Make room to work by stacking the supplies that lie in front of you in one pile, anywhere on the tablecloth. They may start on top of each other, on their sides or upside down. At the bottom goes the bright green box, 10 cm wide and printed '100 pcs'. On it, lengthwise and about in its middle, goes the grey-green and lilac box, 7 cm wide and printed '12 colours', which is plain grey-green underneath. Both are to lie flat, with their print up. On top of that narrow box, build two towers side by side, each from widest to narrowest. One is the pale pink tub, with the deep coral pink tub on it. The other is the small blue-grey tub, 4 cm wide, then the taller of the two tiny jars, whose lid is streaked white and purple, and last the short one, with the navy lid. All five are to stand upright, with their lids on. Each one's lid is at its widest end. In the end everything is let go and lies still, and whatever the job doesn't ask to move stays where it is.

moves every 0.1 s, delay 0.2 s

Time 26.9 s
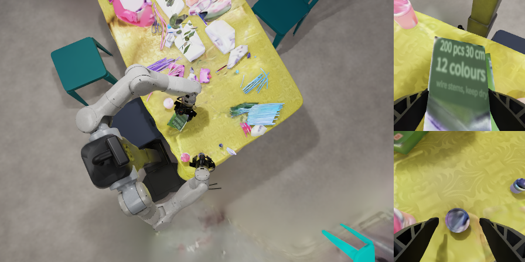C584 R509847245501587550600500499061e451809164 L478842304473587458416500554067e438731328

L489512503e494506510
L492508502e494505510
L497506499
L499508500
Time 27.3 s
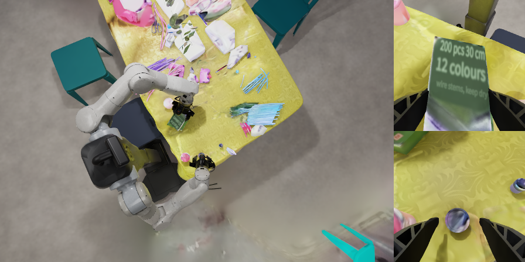C584 R509847245501587550600500499061e451809164 L475846305473587458416500553067e437732330

L500509501
L501507501
L501505501
L501504501
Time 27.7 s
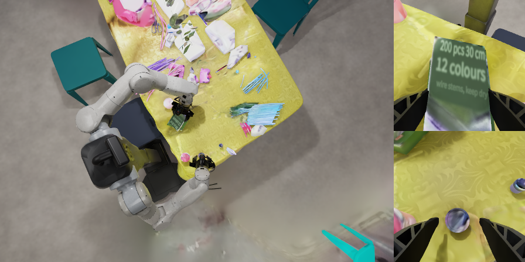C584 R509847245501587550600500499061e451809164 L474849305473586458415500553067e437734330

L500502501501499500517
L500501501501499500517
L500501500500500500510
hold
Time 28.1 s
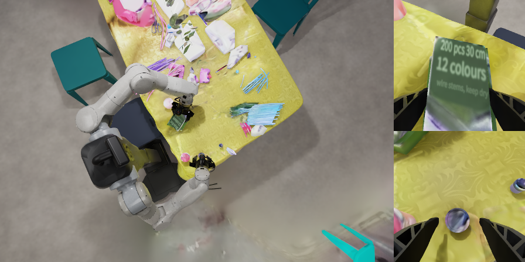C584 R509847245501587550600500499061e451809164 L475849305473587458415500553082e437735330

hold
hold
L500492502
L501484503
L502479504
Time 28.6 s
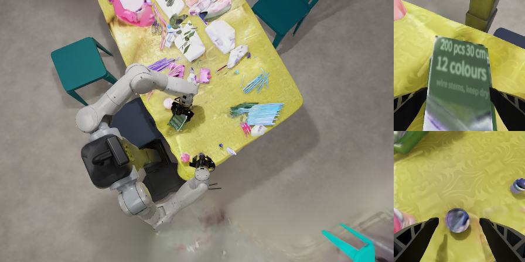C584 R509847245501587550600500499061e451809164 L475848305473587458415500553082e437733330

L502480503
L505479510
L508478516
L510481518501499499468e491500510
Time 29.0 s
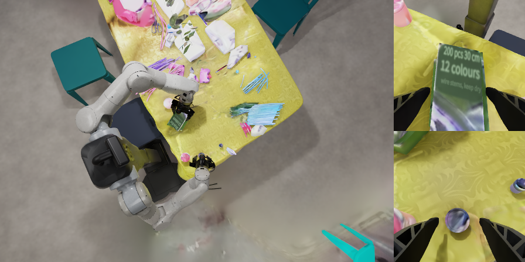C584 R509847245501587550600500499061e451809164 L475840308473586458415499553082e435729331

L508486516501499499468e491503511
L505493508499500500482
L502498502
hold
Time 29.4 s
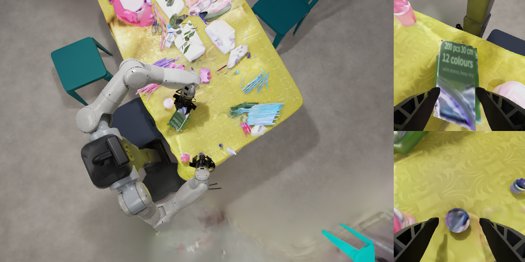C584 R509847245501587550600500499061e451809164 L478834314473587458415499553051e433729333

hold
hold
L508504511504493498500e499498500
L523512541513477495500e499496499
L532516571521468492500e500494497
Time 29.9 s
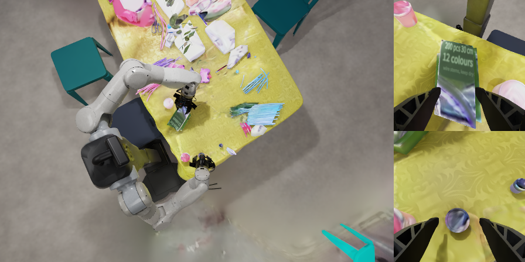C584 R509847245501587550600500499061e451809164 L481836318479589460410499544051e433729333

L525510566519475493500e501495497
L511502532509490497500e500498499
L503499507
hold
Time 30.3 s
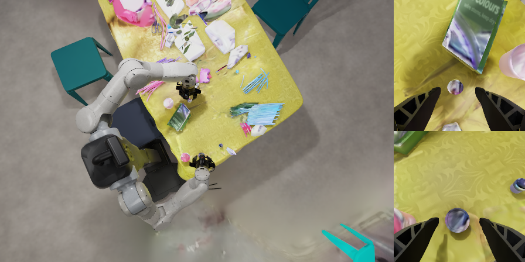C584 R509847245501587550600500499061e451809164 L489839337495597475402500518051e433728333

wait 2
R500503502500495500500
R499505503500490500500
R500505503500488501500e520488492
R500505502500488500500e523484489
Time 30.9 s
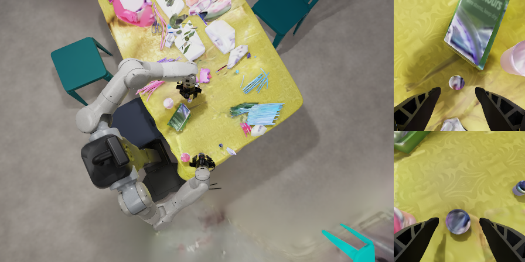C584 R508849246496586551600500509061e454808163 L489839337495597475402500518051e433728333

R502509500499493499500
R500510502
R500508503
R500506502e508491492
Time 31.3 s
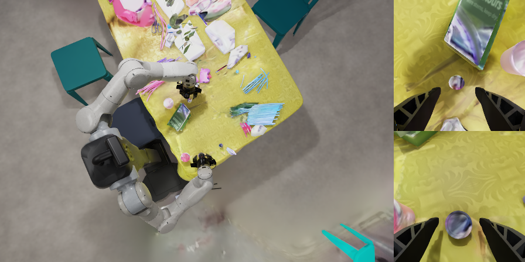C584 R508851247492586550599500517061e458805161 L489839337495597475402500518051e433728333

R500506502e510488490
R501506498
R499504500
R501501500499500500466
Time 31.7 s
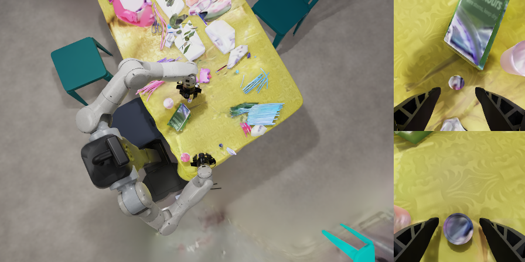C584 R508854248492586550599500517061e460803160 L489839337495597475402500518051e433728333

R500500500499500500466e504496498
R501500499500500500479
R501500499500500500491
R501500499500500500491
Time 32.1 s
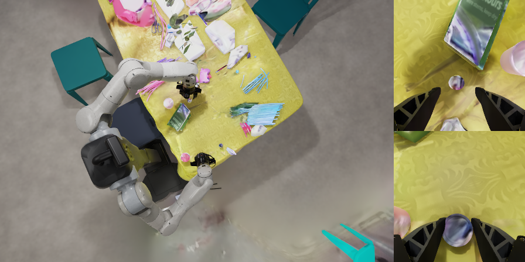C584 R508854248491586549599500517037e460802159 L489839337495597475402500518051e433728333

R500500499500500500491
R500495500
R500490500
R497485504
R495482509
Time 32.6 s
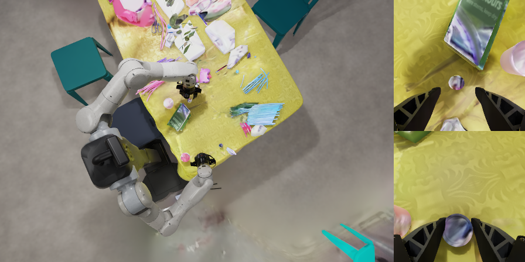C584 R508853248491587549599500517037e461802159 L489839337495597475402500518051e433728333

R497489507e508492497
R500496502e506493496
hold
hold
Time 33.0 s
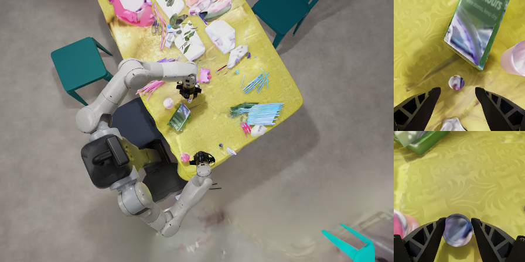C584 R507848250492586550599500517037e463800158 L489839337495597475402500518051e433728333

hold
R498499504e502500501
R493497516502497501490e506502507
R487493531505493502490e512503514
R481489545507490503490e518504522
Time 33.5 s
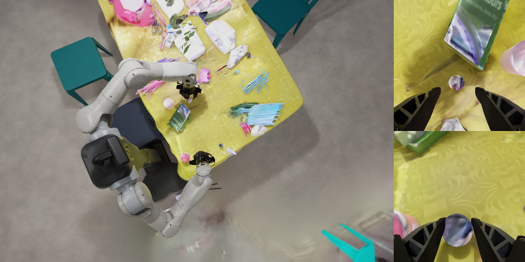C584 R504847254489586551598501520037e466800161 L489839337495597475402500518051e433728333

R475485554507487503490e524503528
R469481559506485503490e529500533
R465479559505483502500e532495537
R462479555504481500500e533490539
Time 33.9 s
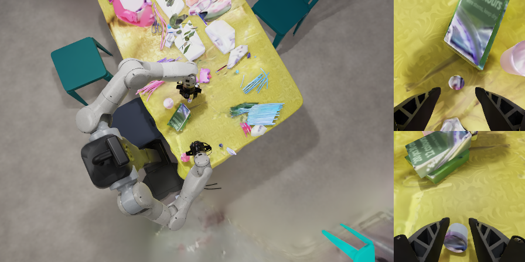C584 R495842273477580555593503535028e473800170 L489839337495597475402500518051e433728333

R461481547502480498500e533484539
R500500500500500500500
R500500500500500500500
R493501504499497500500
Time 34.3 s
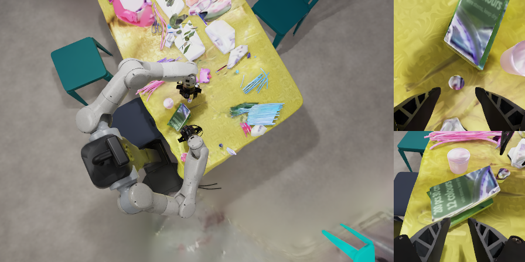C584 R484837287467578552586502551028e484797182 L489839337495597475402500518051e433728333

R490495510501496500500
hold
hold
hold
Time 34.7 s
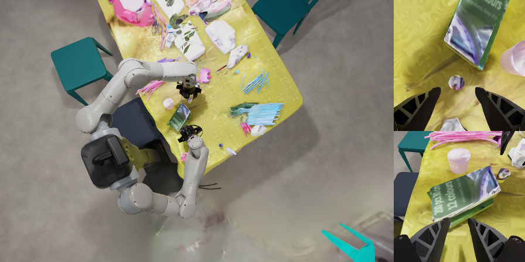C584 R482836289465579551584502554028e484796181 L489839337495597475402500518051e433728333

hold
R503496495500501499534
R506491489499501499534
R512484480497502498521
R516479475497503497500
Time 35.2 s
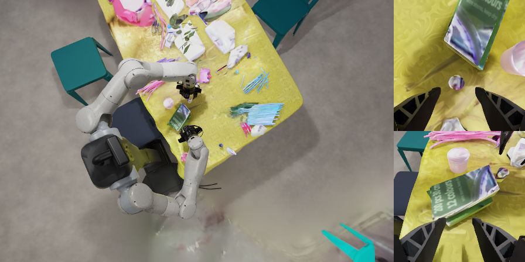C584 R483835286466579551585502553057e485795179 L489839337495597475402500518051e433728333

R519475470497503496500
R520473467496503496500
R519474470496503496500e508470477
R517477474496503496500e507470479
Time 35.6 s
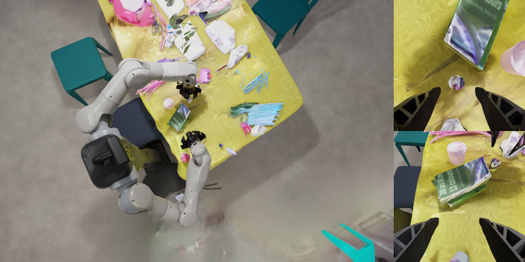C584 R491824273472584547587501549060e487786170 L489839337495597475402500518051e433728333

R513484480497502497500
R508488486498501498500
R504493493
R501497498
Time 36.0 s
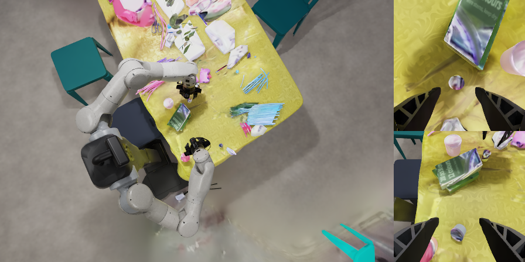C584 R496819265476587544588500547060e488779165 L489839337495597475402500518051e433728333

hold
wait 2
R500501500501501500500e498501499
R498504503503502501500e496505497
R495508505504503502500e492509496
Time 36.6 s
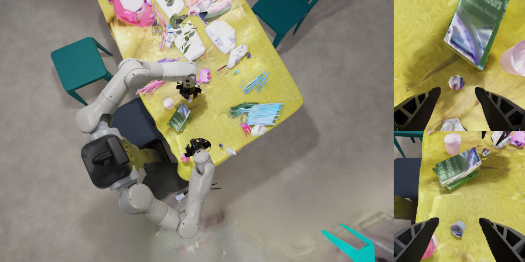C584 R496818265478587545589499546060e488779164 L489839337495597475402500518051e433728333

R494512507506504502500e488513494
R492515509508506502500e484516491
R491517508508509503500e480518489
R491518506509510503500e476518487
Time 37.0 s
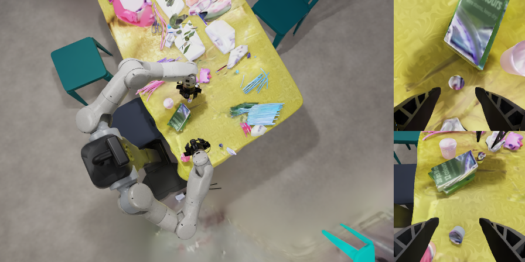C584 R495823268480581555592497538060e482784160 L489839337495597475402500518051e433728333

R493519504509512503500e473516485
R495520500507515504500e471514484
R497519495506516504500e469512483
R499519490505516503500e467508482
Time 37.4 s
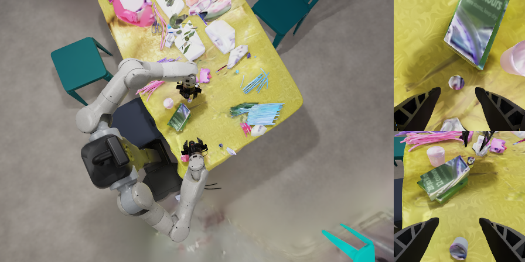C584 R494829270488574566598496521060e473789155 L489839337495597475402500518051e433728333

R500519486504517503500e468505482
R501518483503517503500e469501483
R501516481501516502500e472499485
R502515481500514501500e476497487
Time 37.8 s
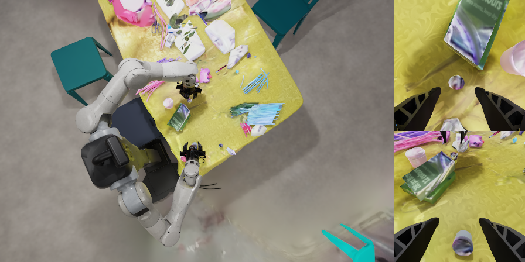C584 R495837265503570572600499496060e461791148 L489839337495597475402500518051e433728333

R501512483499511501500e481497490
R500509486499508501500e486497492
R500505491500505501500e491498495
R499502496e496499498
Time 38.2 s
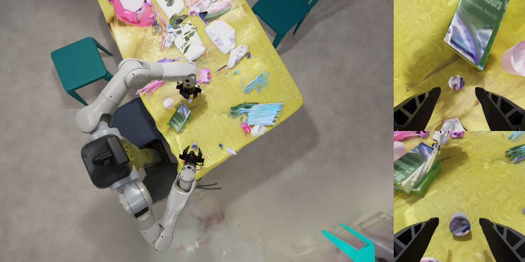C584 R496841258515571569598499480060e454790144 L489839337495597475402500518051e433728333

hold
hold
hold
hold
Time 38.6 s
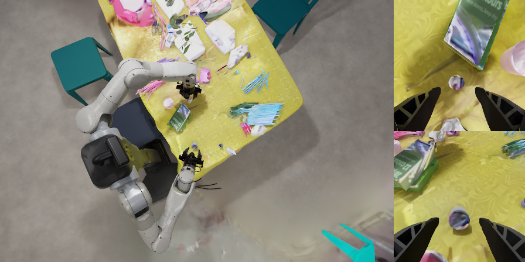C584 R496842257515571569598500478060e452790143 L489839337495597475402500518051e433728333

R501503503
R501506505
R502510506500498500500
R503512507
R503512506
R502511506
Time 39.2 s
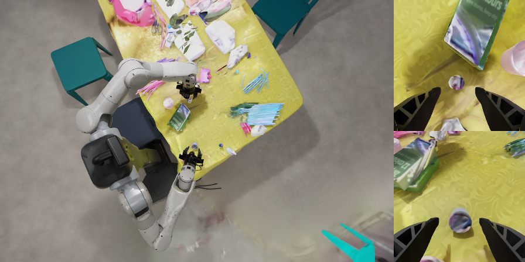C584 R497846259514571569598500480060e453791145 L489839337495597475402500518051e433728333

R502511506e506504505
R502511506e506504505
R501509504
R502507503
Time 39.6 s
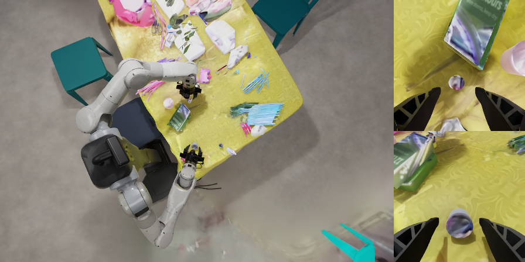C584 R497851261514571569598501480060e454794147 L489839337495597475402500518051e433728333

R502504502
R501503502
R501501502500499499467
R501500501500499500467
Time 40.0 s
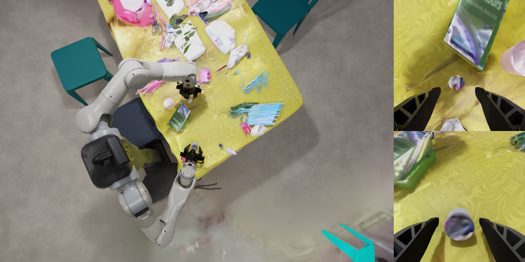C584 R497852262514571569598500480060e455794148 L489839337495597475402500518051e433728333

R501500500500500500480
R501501499500500500492
R501501499499500500492
R500501499499500500492
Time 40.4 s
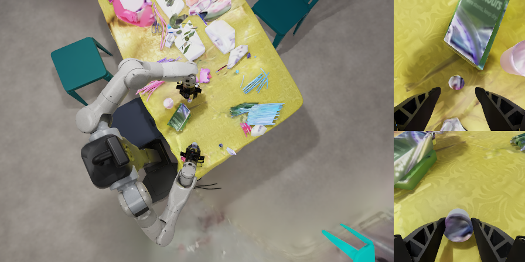C584 R497852263514570570598500481036e455795148 L489839337495597475402500518051e433728333

R500495499
R500490500
R499488502498492500490
R497489503496484500490
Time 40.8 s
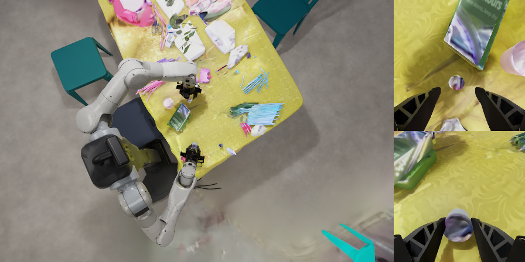C584 R497851262513571569598500480036e458794149 L489839337495597475402500518051e433728333

R501489503495482499490
R500490505495483499490
R500491506495483498490
R498492507495482498490
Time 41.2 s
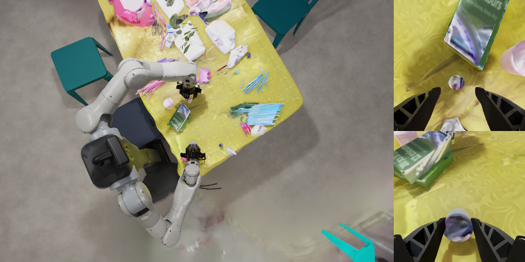C584 R495847264496575565600501506036e467790151 L489839337495597475402500518051e433728333

R498492507495482498490
R498491509495482498490
R497491510495482497490
R497492510496482497490
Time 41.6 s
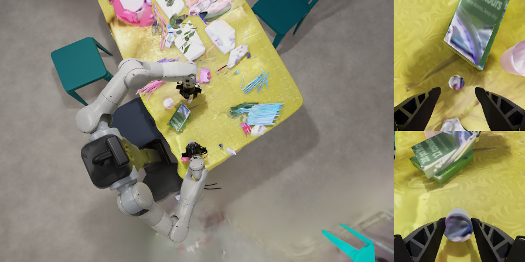C584 R493844265480581555595501532036e477788158 L489839337495597475402500518051e433728333

R497492509496481497490
R497492509496482497490
R497492510496482496490
R496493509496481496490
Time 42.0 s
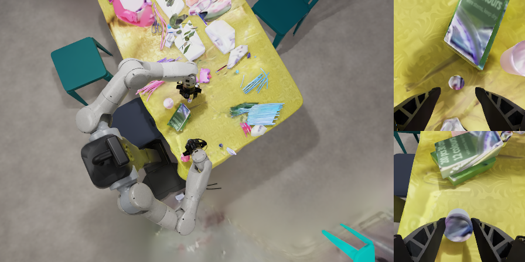C584 R490842268470585543582501557036e485786167 L489839337495597475402500518051e433728333

R496493509497482496490
R497493509497482496490e519485524
R496493509497482495490e520481524
R497492508497482494490
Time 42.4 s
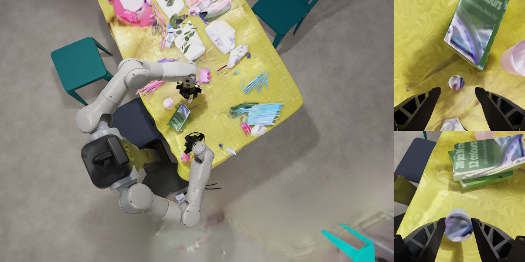C584 R488839272464589528561500579036e492783178 L489839337495597475402500518051e433728333

R495493508497481495490
R495494509497481495490
R496495510498482495490e513480524
R496495510499482495490e513476523
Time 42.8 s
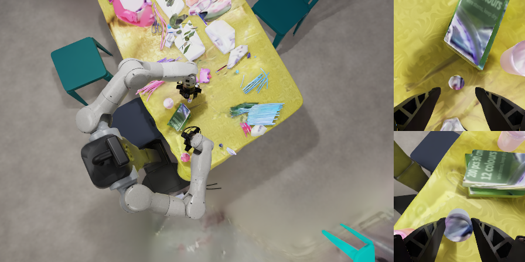C584 R485837275465593514537500593036e498777188 L489839337495597475402500518051e433728333

R498495508498482493490
R495495508498482494490
R497497506500489496490
R498497505500491497490e506480511
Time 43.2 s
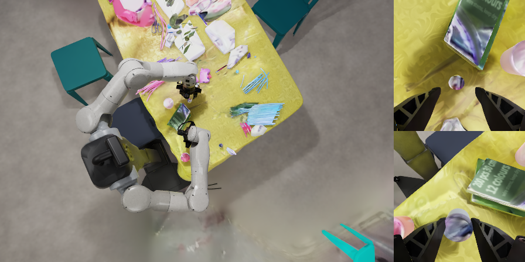C584 R484835277469595504515500599036e501772195 L489839337495597475402500518051e433728333

R496497505500488496490e507475514
R499497505499488495490
R497498505500489496490
R497498506500489497490
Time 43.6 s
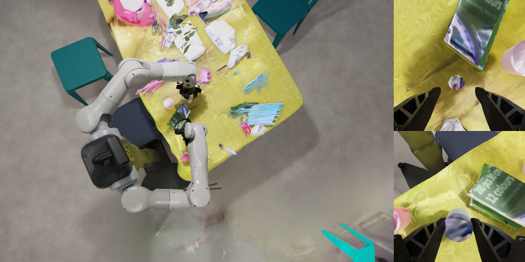C584 R482835279474597500498500600036e503765202 L489839337495597475402500518051e433728333

R496498505500490497490e503479513
R498499505500492497490e504474512
R501498502500492496490
R499499503500493497490
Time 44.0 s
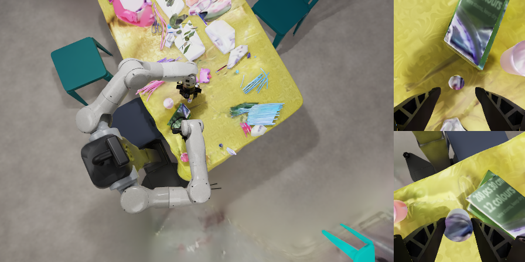C584 R481834281477597497486500599036e503762205 L489839337495597475402500518051e433728333

R498499504501493498490
R498499504501493498490e501479510
R499499503500494498490e501475510
R501498501499495497490
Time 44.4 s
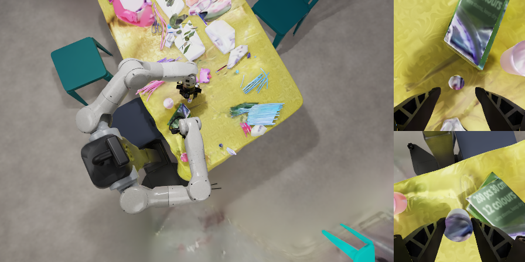C584 R480834283480598496475499597036e503757209 L489839337495597475402500518051e433728333

R500499502500497498490
R499499503501496499490
R498499503501495499490e499483507
R498499503500495498490e499480509
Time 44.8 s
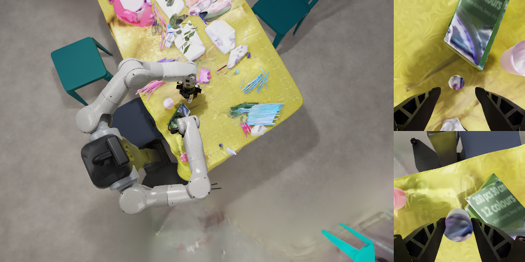C584 R480834283482598495471500596036e503752211 L489839337495597475402500518051e433728333

R501498501500495497490
R499499502500496498490
R499500502500496499490
R498500502501495499490e498488507
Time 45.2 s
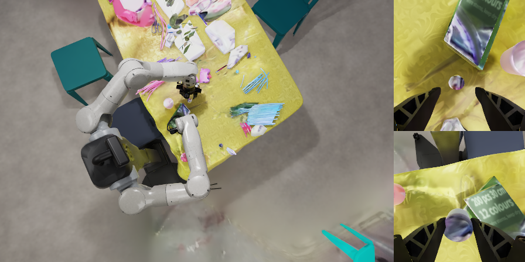C584 R479834284485599494464500593036e503747214 L489839337495597475402500518051e433728333

R500500502501496498490e498486507
R500498502500496498490
R499499502500497499490
hold
